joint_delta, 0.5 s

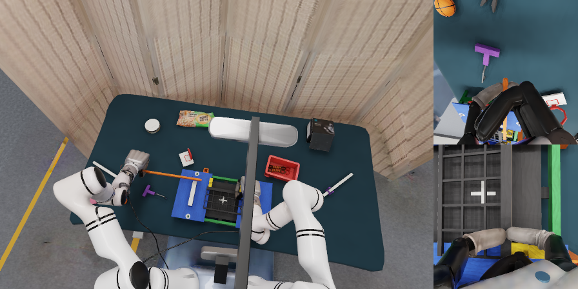R joints 92 -92 4 -108 18 79 -19, 376 -46 84, -6 38 -92, 99 -6 -10, 0, tips 15 98 106, 5 108 145, -8 77 94, -25 82 78, -43 75 77. L joints -68 -59 25 -98 32 44 16, 423 364 109, -15 -32 -94, 99 -5 -14, 7, tips 15 97 109, 43 107 137, 34 76 79, 51 74 70, 61 80 51. Camera 14 26 1205, 46 3 -89, 10 -99 2

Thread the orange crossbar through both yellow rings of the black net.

R500500500500500500500499t500500500i500500500 L450448506543423470523493t500500500
